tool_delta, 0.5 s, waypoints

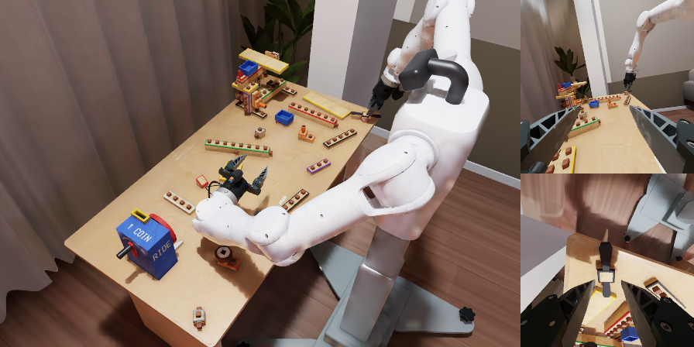R 455 980 1346, -32 94 9, -24 1 -97, 42. L -21 884 923, 52 -8 85, 85 17 -50, 77. Camera 1036, 0 71 70, 100 0 0

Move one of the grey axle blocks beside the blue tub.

R342594534512479519488 L500500500500500500501
